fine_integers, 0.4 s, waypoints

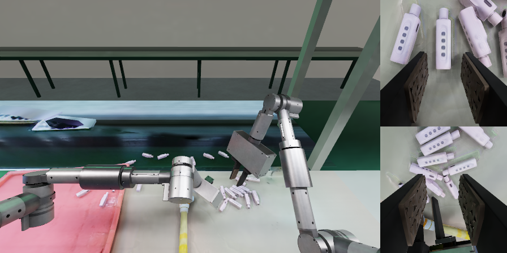R 515 -165 97, -13 23 -97, -87 -49 1, 27. L 495 -59 22, 32 -27 -91, -66 -75 -1, 29. Base. Camera 78 1 615, 83 0 -55, 1 -100 0
51471,-16476,9727,-25789,15185,3458,2749,49484,-5873,2188,27439,-10429,6114,2942,0,0,0

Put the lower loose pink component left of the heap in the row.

51465,-16470,9717,-25793,15203,3453,2750,49481,-5874,1877,27435,-10425,6119,1002,-4,0,-3
